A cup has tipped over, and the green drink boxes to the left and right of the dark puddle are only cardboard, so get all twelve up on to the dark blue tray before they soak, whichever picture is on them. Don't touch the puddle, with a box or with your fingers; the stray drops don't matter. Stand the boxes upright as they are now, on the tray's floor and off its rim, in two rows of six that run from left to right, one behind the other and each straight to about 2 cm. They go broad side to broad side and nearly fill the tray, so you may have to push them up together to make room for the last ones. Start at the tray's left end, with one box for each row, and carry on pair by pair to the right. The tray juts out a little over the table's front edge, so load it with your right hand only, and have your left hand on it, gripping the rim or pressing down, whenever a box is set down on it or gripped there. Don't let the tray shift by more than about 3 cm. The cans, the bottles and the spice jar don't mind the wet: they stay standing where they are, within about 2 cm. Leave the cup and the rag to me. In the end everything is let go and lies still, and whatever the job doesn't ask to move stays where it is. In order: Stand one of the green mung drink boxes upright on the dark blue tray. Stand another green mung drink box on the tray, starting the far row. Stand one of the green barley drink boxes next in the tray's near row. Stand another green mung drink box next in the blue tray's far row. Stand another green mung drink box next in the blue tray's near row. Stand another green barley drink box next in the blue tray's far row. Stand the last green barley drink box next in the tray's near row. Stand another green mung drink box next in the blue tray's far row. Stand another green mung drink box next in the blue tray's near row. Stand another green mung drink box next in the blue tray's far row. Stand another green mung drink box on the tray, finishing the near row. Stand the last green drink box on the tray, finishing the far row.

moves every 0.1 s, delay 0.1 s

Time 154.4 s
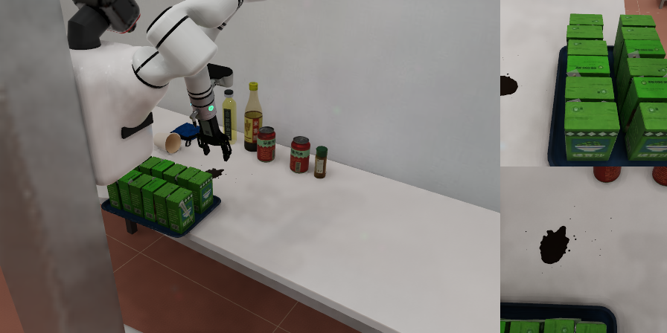C530 R476645521514595527587501450055e500526502 L395658554555577468450500413000e324552560

R510486501499501498500 L494467510502501502500
R505492502 L498481505
R502497502 L501493499
L503497495
L503497496
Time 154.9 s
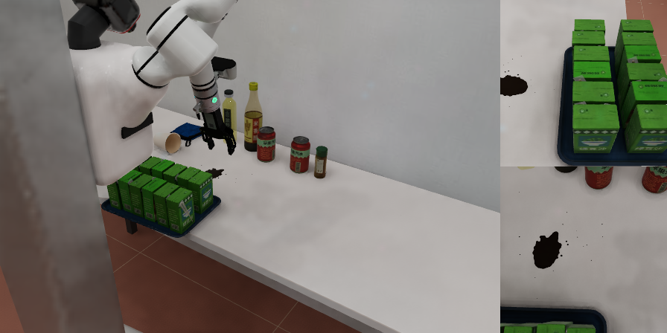C530 R479641521516595526586499449055e499520499 L392649557553580470450501413000e323542560

L503497496
L504497496
L503498497
L503499498
L502499498
hold
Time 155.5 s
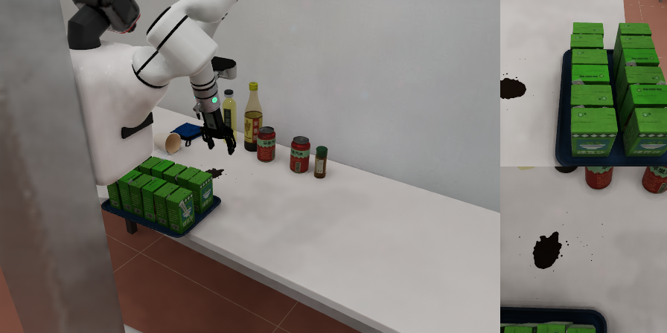C530 R479641521516595526586499449055e499520499 L393648556553579469450500413000e323542560

hold
hold
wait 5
L500500500500500500540
L500500501500500501540
L500500501500500501540
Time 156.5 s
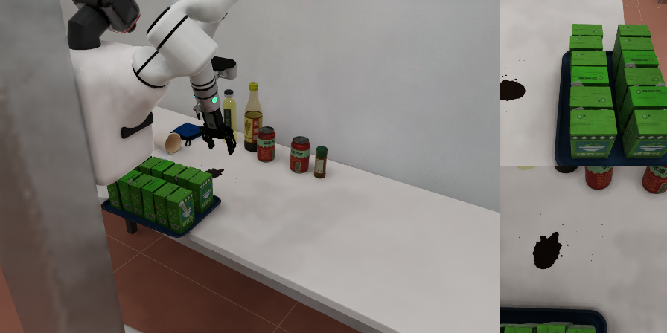C530 R479641521516595526586499449055e499520499 L394648556553579469450500414018e323542560

L499501500501500500534
L498501499500500500521
L498501500500500500510
L500500501
hold
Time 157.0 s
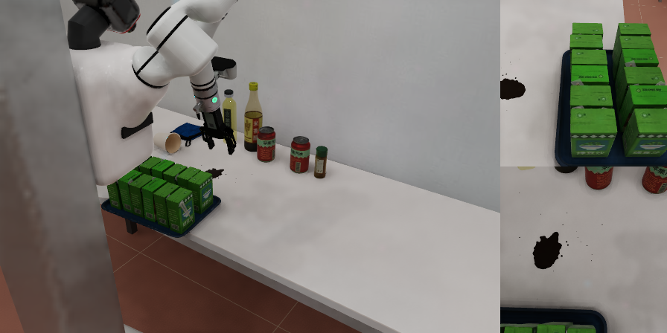C530 R479641521516595526586499449055e499520499 L393648556553579469450500414061e323541560

hold
hold
hold
hold
hold
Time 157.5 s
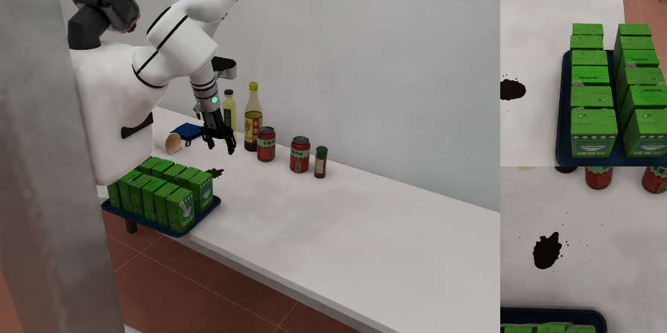C530 R479641521516595526586499449055e499520499 L393648556553579470450500414061e323541560

hold
hold
hold
hold
hold
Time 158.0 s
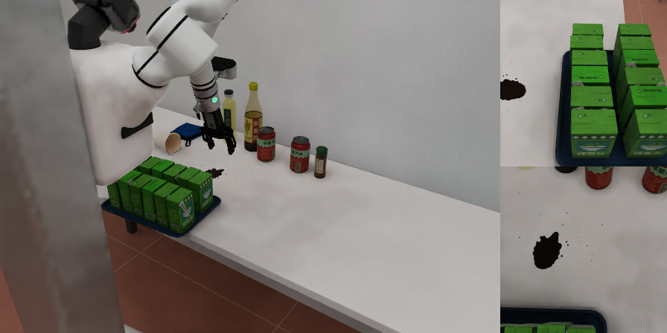C530 R479641521516595526586499449055e499520499 L393648556553579470450500414061e323541560

hold
hold
hold
hold
hold
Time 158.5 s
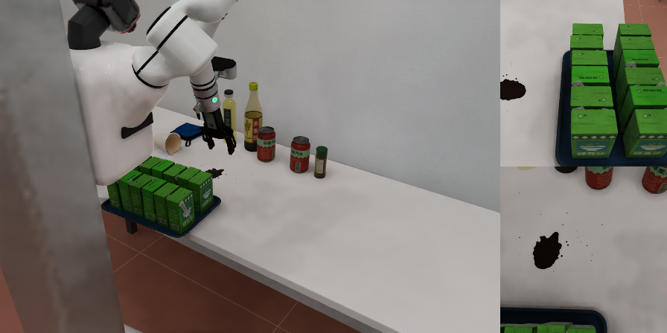C530 R479641521516595526586499449055e499520499 L393648556553579470450500414061e323541560

done
